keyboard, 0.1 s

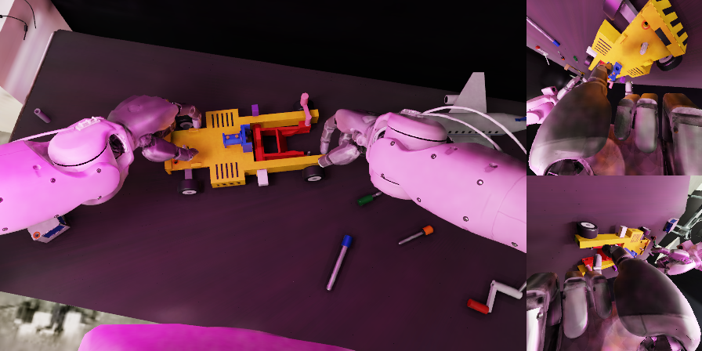R 111 697 261, -40 90 -19, -29 -32 -90, 11, tips -43 -86 195, -42 -103 194, -26 -78 97, -6 -81 91, 13 -87 80. L -133 692 291, 42 91 2, 2 -3 100, 43, tips -53 73 194, -53 125 195, -28 80 95, -8 83 91, 11 89 80. Camera 802, 0 95 30, 100 0 0

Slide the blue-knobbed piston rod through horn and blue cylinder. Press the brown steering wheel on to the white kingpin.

R> d5 r8 s13 i2 q6 z9 thumb -1 1 1 index -1 -2 1 L> a21 f3 s5 i2 e5 j4 z4 index 0 1 0
